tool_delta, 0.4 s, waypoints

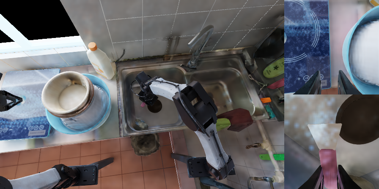R 20 788 261, -15 99 -3, 80 11 -59, 21. L -467 463 158, 11 91 40, 99 -14 6, 25. Camera 859, 0 93 36, 100 0 0

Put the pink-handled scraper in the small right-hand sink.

R533608346506503497479 L500500500500500500501
